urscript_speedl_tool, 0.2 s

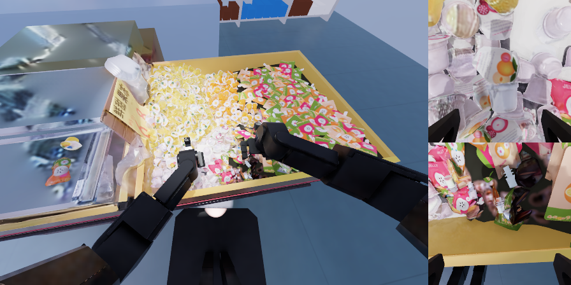R 173 517 229, -6 100 -8, 100 6 2, 98. L -104 637 251, -5 97 25, 98 0 20, 74. Base. Camera 747, 1 87 50, 100 -1 0

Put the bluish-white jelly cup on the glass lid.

speedl(in_tool([0.000, 0.000, 0.000, 0.00, 0.00, 0.00]), a=5) # right
rq_move(0) # right
speedl(in_tool([-0.007, -0.003, 0.016, 0.02, -0.04, -0.01]), a=5) # left
rq_move(61) # left
set_base([0.000, 0.000, 0.00])
